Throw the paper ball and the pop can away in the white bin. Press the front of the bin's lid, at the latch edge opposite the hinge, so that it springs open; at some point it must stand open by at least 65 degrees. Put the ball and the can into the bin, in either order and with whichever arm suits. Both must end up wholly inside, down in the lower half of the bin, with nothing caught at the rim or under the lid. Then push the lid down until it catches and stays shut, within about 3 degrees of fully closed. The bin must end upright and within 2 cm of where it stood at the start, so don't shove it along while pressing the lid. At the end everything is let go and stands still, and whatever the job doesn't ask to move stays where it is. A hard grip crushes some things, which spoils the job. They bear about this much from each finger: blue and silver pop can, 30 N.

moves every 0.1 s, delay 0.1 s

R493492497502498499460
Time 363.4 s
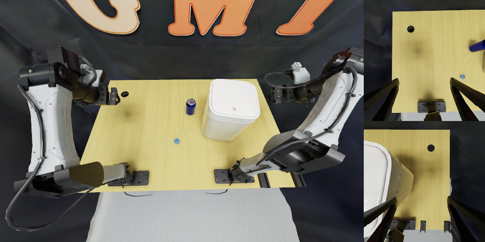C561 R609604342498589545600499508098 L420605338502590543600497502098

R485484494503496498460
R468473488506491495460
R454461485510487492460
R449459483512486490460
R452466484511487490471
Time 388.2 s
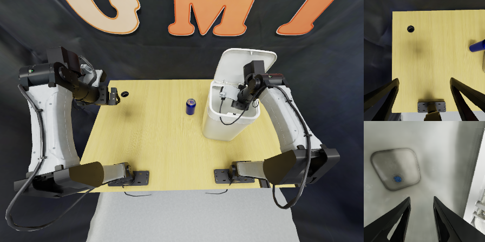C561 R567623353505590543526458587045 L420605338502590543600497502098

R479463496508512508500
R476464495508514509500
R474466496506516510500
R474469497504518510500
R471473501503520511500
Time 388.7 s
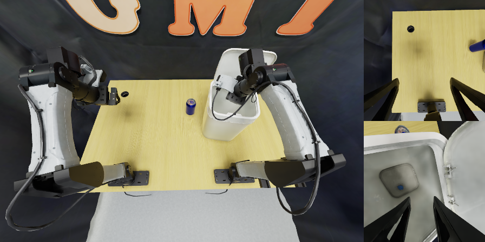C561 R557610353501587550536453581045 L420605338502590543600497502098

R469479503501522512500
R470483504501522512500
R471486504501522511500
R472491505500522510500
R472495506500522509500
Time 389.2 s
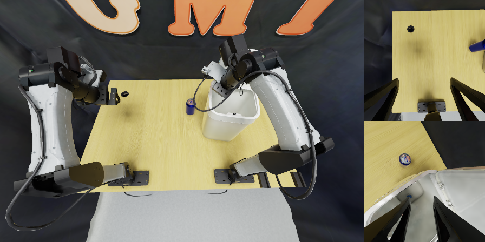C561 R541599354500585552556457571045 L420605338502590543600497502098

R473500507500522509515
R473503507499521509515
R473506508499521508523
R473509509499522508516
R475512509499522508520
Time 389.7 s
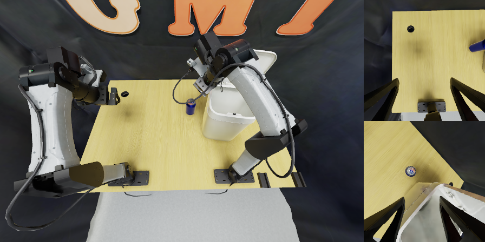C561 R527600358502586551572464559071 L420605338502590543600497502098

R478513509499523508513
R483514508498523508509
R485515508498522508500
R488518508497522507500
R489521508497522506500
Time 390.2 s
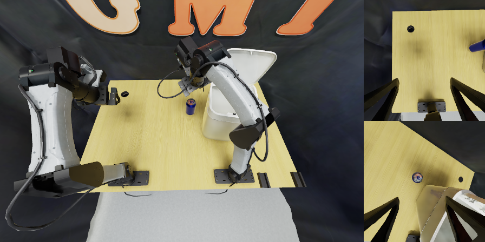C561 R516606362505588547586472542089 L420605338502590543600497502098

R491525508496521506500
R493527508496520506500
R495528507496519506500
R495529508495519506500
R497533506493518506500
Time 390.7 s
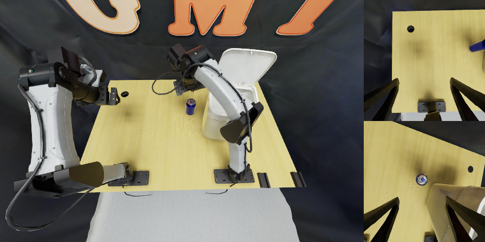C561 R513615365509590543594479525089 L420605338502590543600497502098

R498537507492517506500
R500537505492517507500
R506538505491517507500
R510540506489518507500
R510540505489517506500
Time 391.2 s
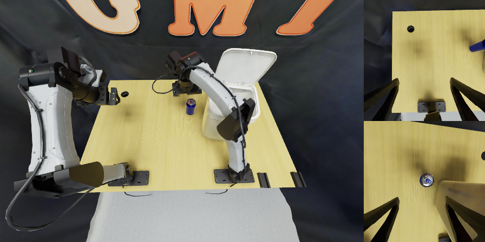C561 R511627368509593535599488508089 L420605338502590543600497502098

R508532502491513505500
R508528500492512504500
R508525500492511504500
R509525501493511504500
R509525500493510503500
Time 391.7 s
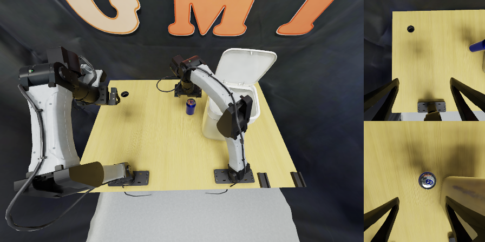C561 R512635370507596528600494495089 L420605338502590543600497502098

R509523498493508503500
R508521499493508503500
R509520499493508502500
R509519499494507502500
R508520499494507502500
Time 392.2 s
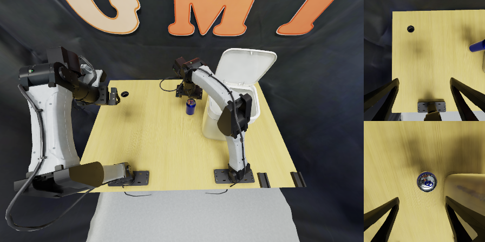C561 R514640371505597524599498489089 L420605338502590543600497502098

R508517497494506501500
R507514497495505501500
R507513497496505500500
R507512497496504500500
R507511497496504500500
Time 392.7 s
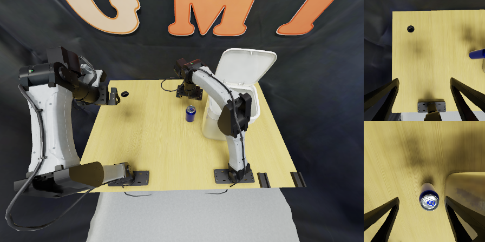C561 R514642371504597522599499486089 L420605338502590543600497502098

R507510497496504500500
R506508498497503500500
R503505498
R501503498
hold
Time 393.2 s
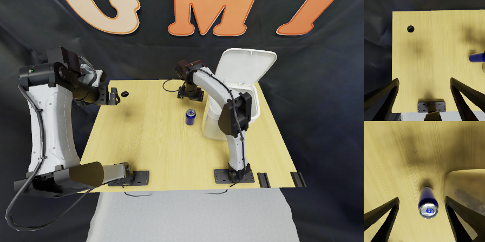C561 R516645370505598519599499483089 L420605338502590543600497502098

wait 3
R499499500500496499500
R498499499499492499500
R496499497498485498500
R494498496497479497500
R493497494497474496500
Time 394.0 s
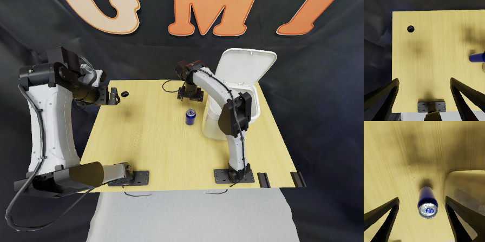C561 R516645370504598518599498489089 L420605338502590543600497502098

R491496494497471496500
R490493495498469497500
R490492495498469497500
R491492494497468497500
R491492493497468497500
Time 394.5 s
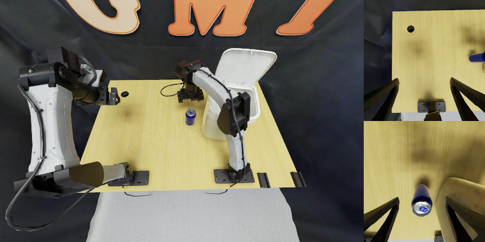C561 R515646369504599513598493519089 L420605338502590543600497502098

R490492492497467498500
R490492492497467498500
R491493491497467499500
R492494491497467499500
R493495489496467498500
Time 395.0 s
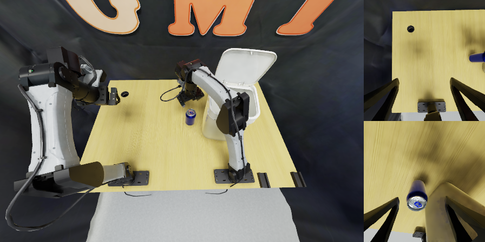C561 R514645367504599509585492552089 L420605338502590543600497502098

R494495487496467498500
R494496487496467499500
R495497486496467499500
R498500483494468498500
R500503480493468497500
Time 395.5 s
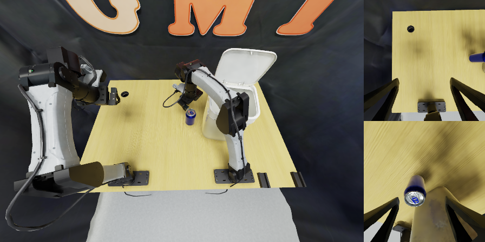C561 R513646364505600505562493578089 L420605338502590543600497502098

R500507479494469498500
R501512479494470498500
R499512484497477500500
R497506491501484502500
R496500494502490503500
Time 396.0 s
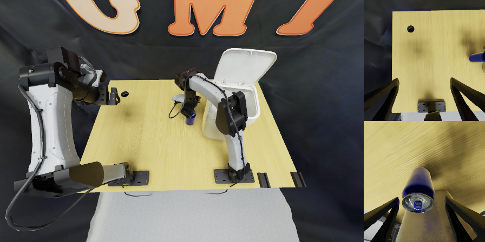C561 R514657358511599495536501593089 L420605338502590543600497502098

R496494495503493503500
R495492496503494504505
R495491497503495504505
R495491497503495504500
R495491497503496504500
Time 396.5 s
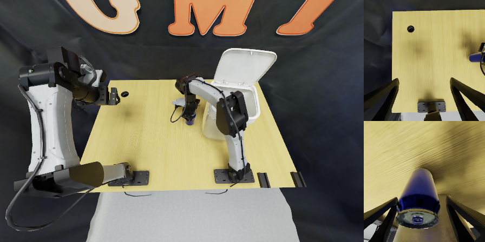C561 R515662357511599495532501595093 L420605338502590543600497502098

R495491497503496503500
R495490497503496503500
R495489498503496504500
R495487498503496504495
R495484498503496504495
